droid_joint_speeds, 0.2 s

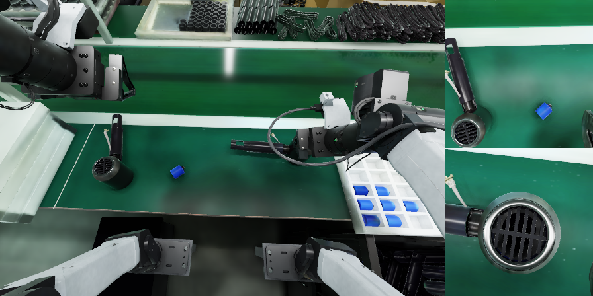R joints -8 69 53 -50 -6 -14, 276 -220 128, 41 5 -91, 13 -99 0, 98. L joints 12 77 99 -83 7 11, 277 239 308, 49 -1 -87, -1 -100 1, 98. Camera 38 9 549, 46 3 -89, 4 -100 -1

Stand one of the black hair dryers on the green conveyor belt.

[-0.04, 0.20, -0.07, 0.28, -0.05, -0.08, 0.00, 0.00, 0.00, 0.00, 0.00, 0.00, 0.00, 0.00]
